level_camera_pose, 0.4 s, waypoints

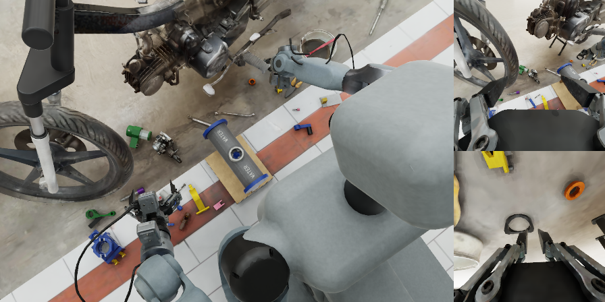R 172 1381 736, -13 87 47, -99 -9 -11, 23. L -207 989 159, -21 59 78, 97 0 26, 101. Camera 1376, 0 97 25, 100 0 0
R543845434487587547401491489023 L448747290479559578597500526101

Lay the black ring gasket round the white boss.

R543850436487587547401491489022
